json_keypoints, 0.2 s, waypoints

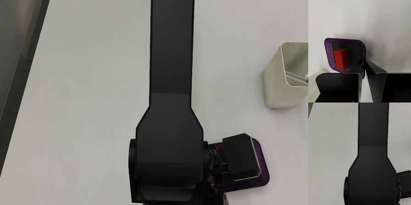R 419 36 31, -4 42 -90, 10 -90 -43, 2. Camera 479 -47 529, -36 -1 -93, 5 100 -3
{"arm": {"points": [423.5, -15.2, 139.3, 417.7, 45.8, 35.5, 419.9, 25.8, 26.0]}}

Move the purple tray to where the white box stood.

{"arm": {"points": [423.7, -14.5, 148.1, 418.2, 45.0, 43.5, 420.4, 27.0, 35.1]}}
